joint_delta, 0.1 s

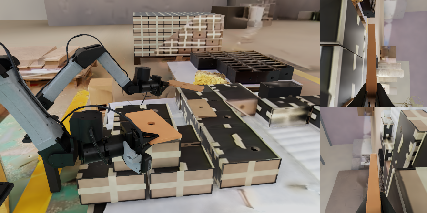R joints 0 103 39 60 -21 88, 470 -168 263, 93 36 -6, -5 -4 -100, 9. L joints 20 138 83 46 -17 -91, 584 493 195, 79 60 -13, 12 7 99, 9. Camera 436 -736 613, 8 91 -41, 100 -9 0

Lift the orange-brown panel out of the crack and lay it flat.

R544549480602554518491 L494636660519438503491
